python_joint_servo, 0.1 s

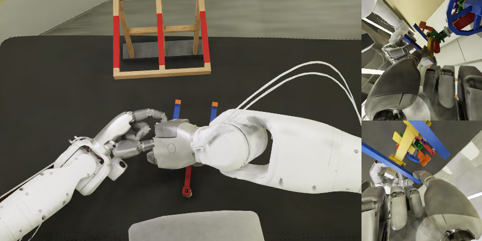R joints 116 -30 -20 111 -114 13 17, 358 61 244, 26 8 -96, -21 -97 -14, 9, tips -44 -83 192, -43 -98 193, -28 -73 100, -8 -77 94, 10 -85 84. L joints 46 -60 19 101 -48 -11 32, 411 77 226, -6 -100 -2, 100 -6 -2, 14, tips -45 82 191, -45 104 190, -28 77 99, -7 79 94, 11 85 83. Camera 170 35 1015, 32 1 -95, 2 -100 0
right.servo_j([2.019, -0.532, -0.355, 1.945, -1.986, 0.222, 0.292])
right.gripper.move(0.009)
right.move_thumb(-0.044, -0.083, 0.192)
right.move_index(-0.043, -0.098, 0.193)
right.move_middle(-0.028, -0.073, 0.100)
right.move_ring(-0.008, -0.077, 0.094)
right.move_little(0.010, -0.085, 0.084)
left.servo_j([0.797, -1.043, 0.323, 1.760, -0.834, -0.194, 0.559])
left.gripper.move(0.014)
left.move_thumb(-0.045, 0.082, 0.191)
left.move_index(-0.045, 0.104, 0.190)
left.move_middle(-0.028, 0.077, 0.099)
left.move_ring(-0.007, 0.079, 0.094)
left.move_little(0.011, 0.085, 0.083)

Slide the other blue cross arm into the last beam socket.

right.servo_j([2.019, -0.528, -0.357, 1.931, -1.988, 0.221, 0.299])
right.gripper.move(0.000)
right.move_thumb(-0.044, -0.082, 0.192)
right.move_middle(-0.028, -0.073, 0.099)
left.gripper.move(0.000)
left.move_thumb(-0.046, 0.081, 0.191)
